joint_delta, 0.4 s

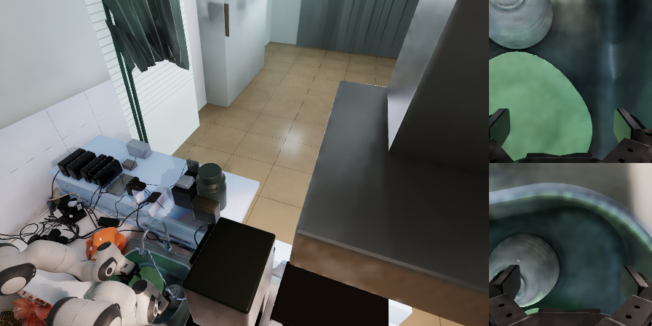R joints 13 17 -6 -152 -23 175 87, 429 -178 7, 12 -5 -99, -97 19 -13, 85. L joints -12 25 -10 -133 -35 156 55, 472 36 12, -6 -30 -95, -100 -2 7, 85. Camera 64 -785 1512, 70 28 -66, 37 -93 0

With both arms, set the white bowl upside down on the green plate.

R627629394570484554588500 L524634461611465518544500
